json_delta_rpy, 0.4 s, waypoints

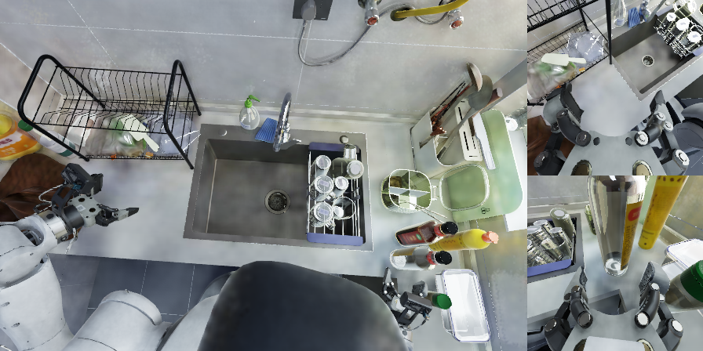R 278 -383 67, 99 -8 -15, -8 -100 0, 97. L 250 445 256, 75 -32 -58, -37 -93 3, 121. Camera 185 38 931, 31 9 -95, 28 -96 0

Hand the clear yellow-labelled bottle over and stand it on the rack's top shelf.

{"right": {"position": {"x": 62.4, "y": -5.8, "z": -0.4}, "rotation": {"roll": 0.0, "pitch": 0.1, "yaw": 0.0}}}
